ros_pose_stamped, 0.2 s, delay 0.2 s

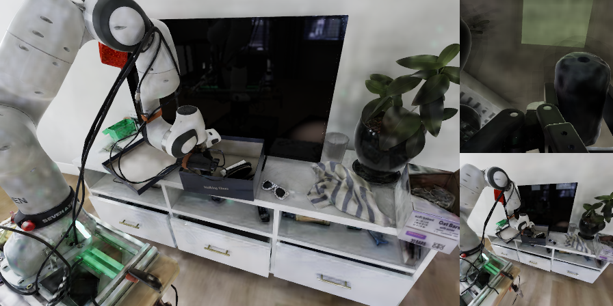R 498 -119 47, 21 6 -98, -23 97 1, 36. Camera -148 -642 714, 70 43 -57, 49 -87 -6
pose: {position: {x: 0.4984, y: -0.1191, z: 0.0472}, orientation: {x: -0.112, y: 0.988, z: 0.016, w: 0.107}}
gripper: {position: 0.0358}

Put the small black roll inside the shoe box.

pose: {position: {x: 0.5069, y: -0.1177, z: 0.0310}, orientation: {x: -0.117, y: 0.985, z: 0.014, w: 0.122}}
gripper: {position: 0.0000}
